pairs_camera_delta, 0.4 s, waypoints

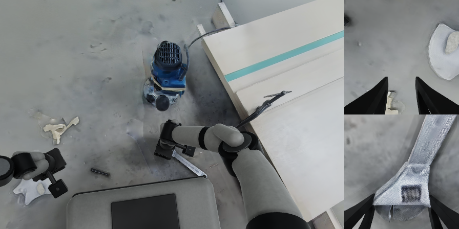R -28 135 975, -11 31 94, -31 89 -33, 64. L -410 186 819, -15 32 93, -82 48 -30, 33. Camera 978, 13 -30 -94

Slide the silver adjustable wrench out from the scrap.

R: position x=-60 y=+3 z=-13 rotation rx=+1.2 ry=-3.2 rz=-6.6 grip=-42 | L: position x=+42 y=-51 z=-4 rotation rx=+1.5 ry=-0.2 rz=-3.3 grip=+2
